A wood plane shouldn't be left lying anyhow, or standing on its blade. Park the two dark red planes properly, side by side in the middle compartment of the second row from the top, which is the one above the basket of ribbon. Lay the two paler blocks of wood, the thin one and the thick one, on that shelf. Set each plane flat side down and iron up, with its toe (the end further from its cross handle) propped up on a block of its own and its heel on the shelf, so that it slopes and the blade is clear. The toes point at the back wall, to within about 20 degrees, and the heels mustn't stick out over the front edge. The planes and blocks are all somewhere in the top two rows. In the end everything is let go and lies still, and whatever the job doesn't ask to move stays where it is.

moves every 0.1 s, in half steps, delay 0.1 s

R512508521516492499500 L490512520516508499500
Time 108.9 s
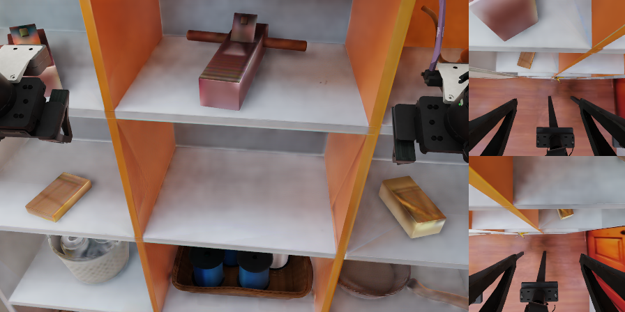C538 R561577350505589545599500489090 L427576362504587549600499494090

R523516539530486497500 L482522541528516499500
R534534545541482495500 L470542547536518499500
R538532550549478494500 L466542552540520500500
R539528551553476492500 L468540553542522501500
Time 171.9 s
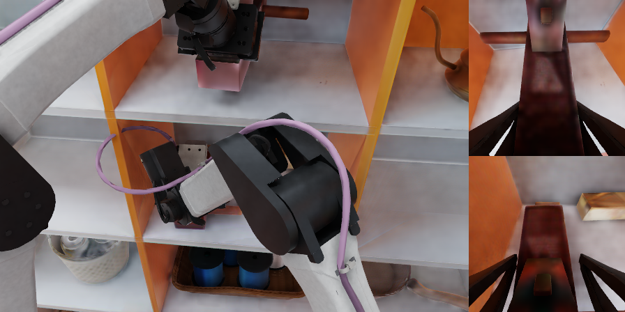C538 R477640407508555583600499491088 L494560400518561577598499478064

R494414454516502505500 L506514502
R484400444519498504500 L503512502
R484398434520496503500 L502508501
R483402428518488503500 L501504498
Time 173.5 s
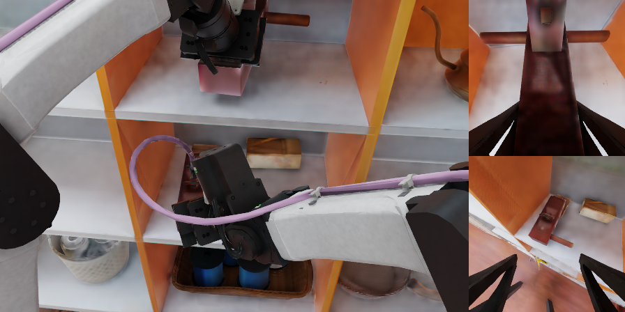C538 R487617370471562573592496539088 L495562401518563576597499478064

R513452428490430497500 L498496499
R514454421490428500500 L498496499
R514456416490428500500 L498496499
R514452413492428501500 L498496499
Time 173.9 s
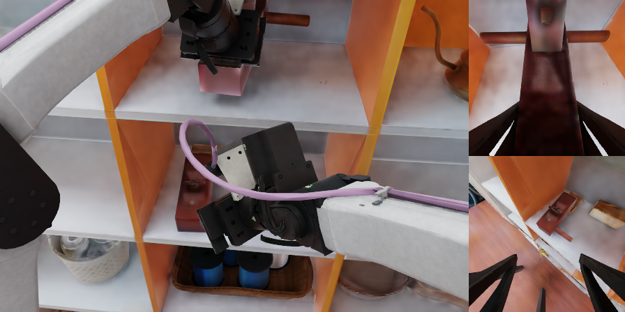C538 R493613363455568559579499561088 L495562401518563576597499478064

R514448411494426505500
R515446409495428506500
R516450410496430509500
R509456420497438510500
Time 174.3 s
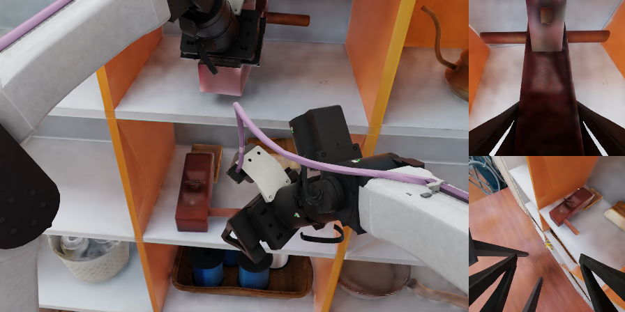C538 R500609354443571541561504579088 L495562401518563576597499478064

R502462430499448512500
R499466434499454512500
R498468439499458512500
R500466443499460512500
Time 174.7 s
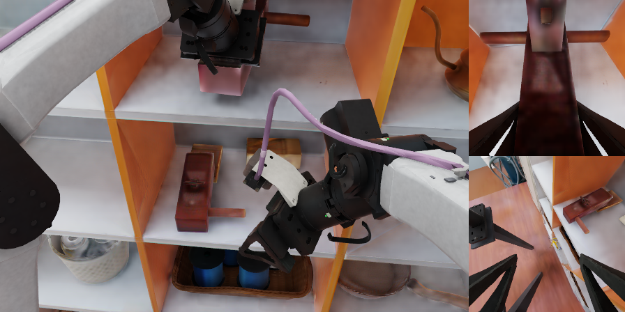C538 R503606347435571526544508589088 L495562401518563576597499477064

R500466446501462513500
R500464446501464513500
R500464446501466516500
R498464449501468516500
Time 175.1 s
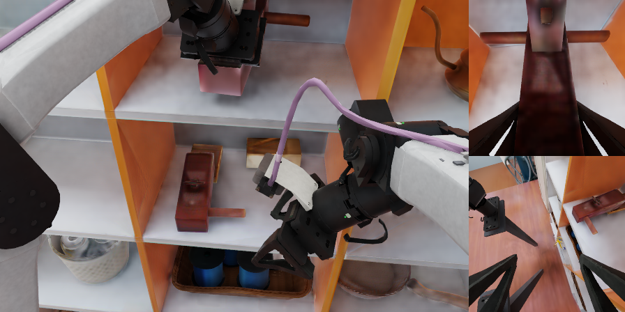C538 R506605342431571516533510594088 L495562401518563576597499477064

R497466450501470516500
R496466452502472514500 L494498478500508500490
R496464455502472514500 L489498457502516501490
R497466460502476514500 L477502433499522504490
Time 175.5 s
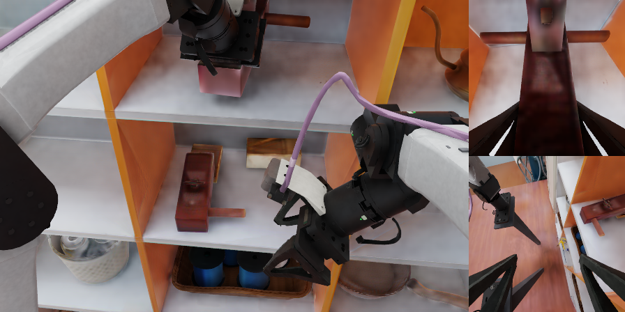C538 R508603337429570508522511597088 L494563399519563575597500476064

R495468466501480513500 L470496423499524504490
R494470468501484513500 L468492422500524503490
R490470473502488511500 L480492450502516501490
R489470477503490512500 L478500452499516502490
